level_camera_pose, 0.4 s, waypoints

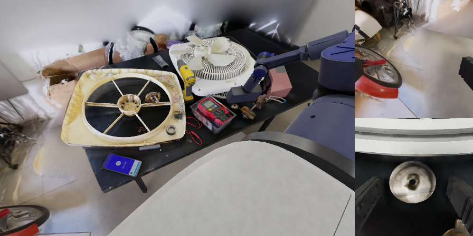R 328 713 638, -3 97 25, 99 -1 15, 54. L -733 685 92, -55 56 62, 73 -3 68, 82. Base. Head -43 53. Camera 739, 0 80 60, 100 0 0
R582678410497597525599499515054 L317671273445556562573497568082 B500500500 E500500

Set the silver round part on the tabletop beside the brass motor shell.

R582673410496597525599500515081
